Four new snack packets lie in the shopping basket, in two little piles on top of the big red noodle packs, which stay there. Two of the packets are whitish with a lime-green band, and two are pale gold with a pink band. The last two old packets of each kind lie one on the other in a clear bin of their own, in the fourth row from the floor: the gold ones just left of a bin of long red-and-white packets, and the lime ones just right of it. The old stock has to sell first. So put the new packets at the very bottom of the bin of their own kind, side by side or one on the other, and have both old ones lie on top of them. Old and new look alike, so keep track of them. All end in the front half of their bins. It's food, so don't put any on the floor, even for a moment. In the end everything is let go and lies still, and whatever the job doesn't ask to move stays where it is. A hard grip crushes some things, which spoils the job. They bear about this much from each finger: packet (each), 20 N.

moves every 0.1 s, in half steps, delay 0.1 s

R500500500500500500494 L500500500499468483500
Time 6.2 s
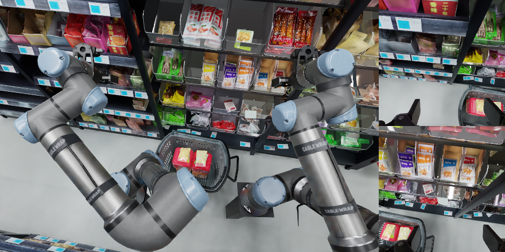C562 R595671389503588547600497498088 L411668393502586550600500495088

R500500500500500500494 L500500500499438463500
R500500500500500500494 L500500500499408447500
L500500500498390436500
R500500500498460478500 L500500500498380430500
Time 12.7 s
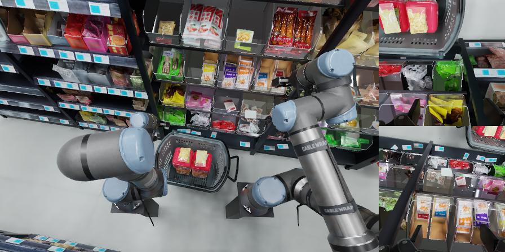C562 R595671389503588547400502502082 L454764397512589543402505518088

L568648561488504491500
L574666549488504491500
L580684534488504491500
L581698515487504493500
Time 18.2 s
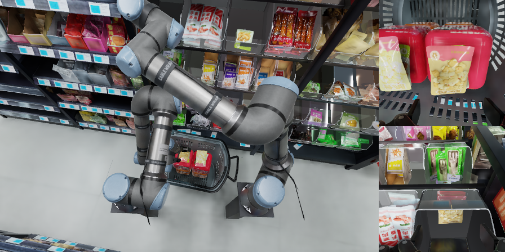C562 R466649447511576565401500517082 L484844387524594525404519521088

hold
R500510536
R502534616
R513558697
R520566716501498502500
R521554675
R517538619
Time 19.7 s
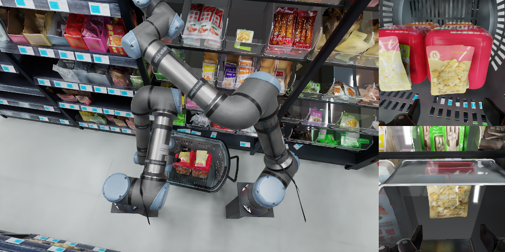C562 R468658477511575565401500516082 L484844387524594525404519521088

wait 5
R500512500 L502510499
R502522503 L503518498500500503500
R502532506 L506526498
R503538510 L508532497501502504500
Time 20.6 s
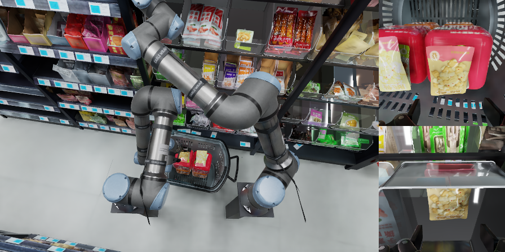C562 R468660477511575565401500516082 L484845387524594525404519521088

R503540510 L508534497
R504540512 L508534497500504503500
R504538512 L508532497
R505536509 L506530498
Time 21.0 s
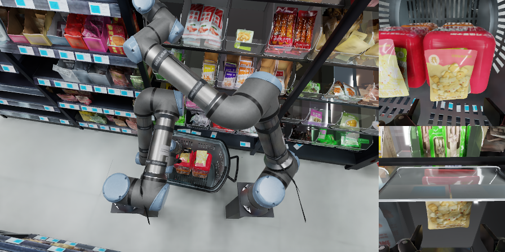C562 R468664478511575565401500516082 L485849387522594525404517522088

R505532509 L505528496500504503500
R503528508 L505526496
R503526508 L505526496
R503522508 L505524496
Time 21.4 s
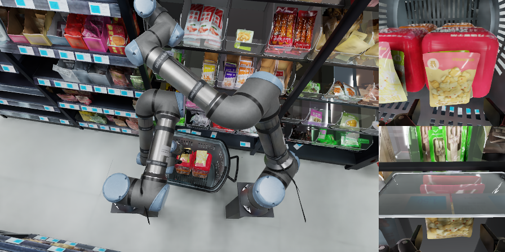C562 R468669479511575565401500516082 L485852387522594525404516523088

R503520508 L503524498
R503518508 L503522498
R502516506 L503520498
R502516506 L503518498
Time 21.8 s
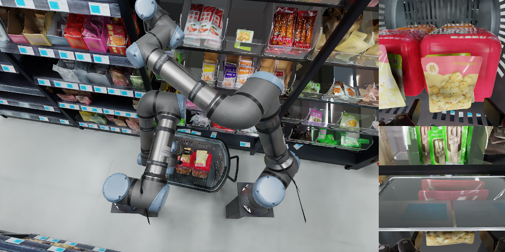C562 R469671479511575565401500516082 L486855387522594525404516523088

R502514506 L503516498
R502514506 L503516498
R502514506 L502514499
R501512504 L502514499
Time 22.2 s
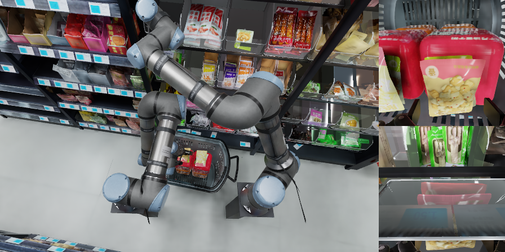C562 R469673480511575565401500516082 L486857387522594525404516523088

R501512504 L502512499
R501512504 L502510499
R501512504 L502510499
R501512504 L502510499
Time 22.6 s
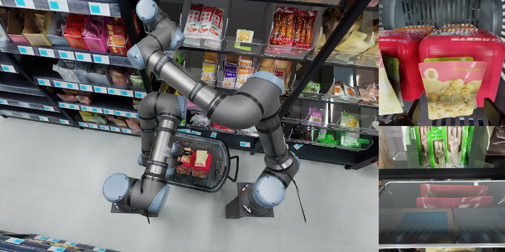C562 R469674480510575565401500516082 L486858387522594525404516523088

R501512504 L502510499
R501512504 L502510499
R502512506 L502510499
R502512506 L502510499
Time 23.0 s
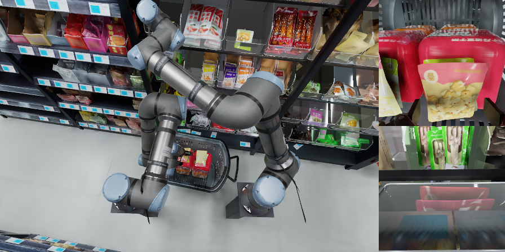C562 R469675480510575565401500516082 L486859386522594525404516523088

R502514506 L502510499
R501512504 L502508499
R501510504 L502506499
R500508503 L502504499
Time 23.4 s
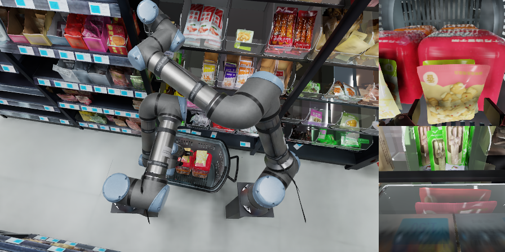C562 R469676480510575565401500516082 L487860386522594525404516523088

R501506502
R501506502
R501504502499500498490 L500500500500500500485
R501502502499500498490 L500500500500500500485
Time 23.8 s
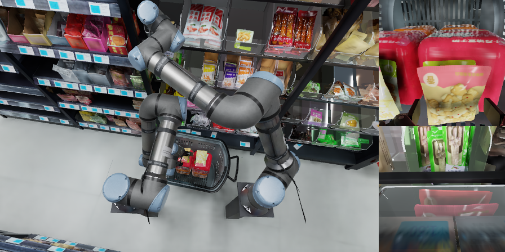C562 R469676480511575565401500516082 L487860386522595524404516523088

R500500500500500500490 L500500500500500500485
hold
L500500500500500500493
hold
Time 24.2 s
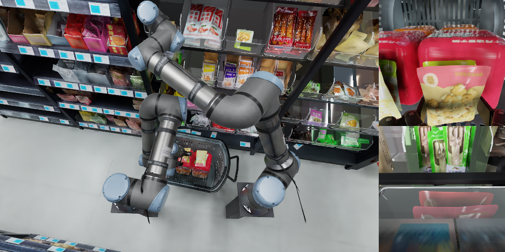C562 R469677481511576565401500516073 L487860386522594525404516523073

hold
hold
L500500500500500500515
L500500500500500500515
L500500500500500500515
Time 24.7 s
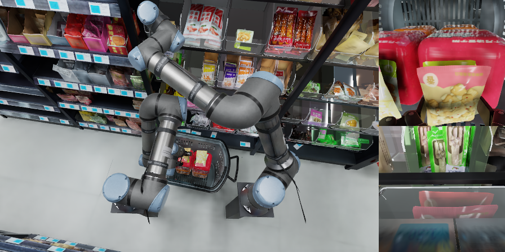C562 R469677481511575565401500516073 L487860386522594525404516523073

L500500500500500500515
L500500500500500500491
L500500500500500500484
L500500500500500500484
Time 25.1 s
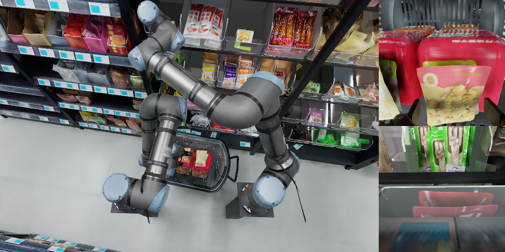C562 R469676481511575565401500516073 L487860386522594525404516523088

L500500500500500500484
L500500500500500500493
hold
hold
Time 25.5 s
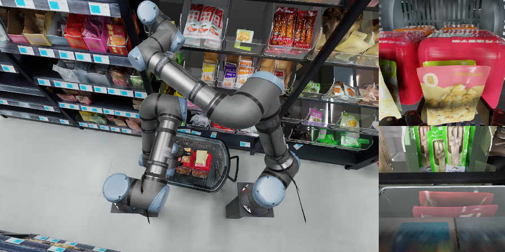C562 R469676480511575565401500516073 L487860386522594525404516523072

hold
L500500500500500500516
L500500500500500500516
L500500500500500500516
L500500500500500500516
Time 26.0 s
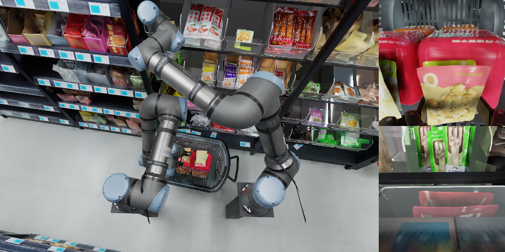C562 R469676480511575565401500516073 L487860386522594525404516523076

L500500500500500500491
L500500500500500500484
L500500500500500500484
L500500500500500500484
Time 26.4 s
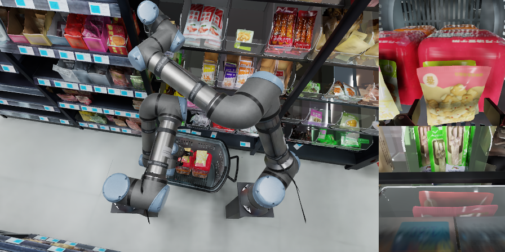C562 R469676481511575565401500516073 L487860386522594525404516523084

L500500500500500500493
hold
hold
hold
L500500500500500500516
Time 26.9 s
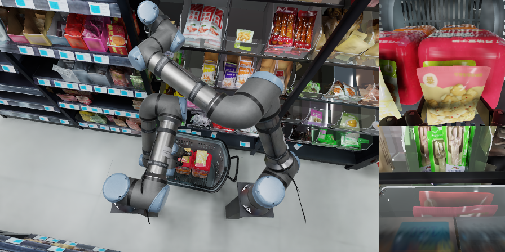C562 R469676481511575565401500516073 L487860386522594525404516523072

L500500500500500500516
L500500500500500500516
L500500500500500500516
L500500500500500500491
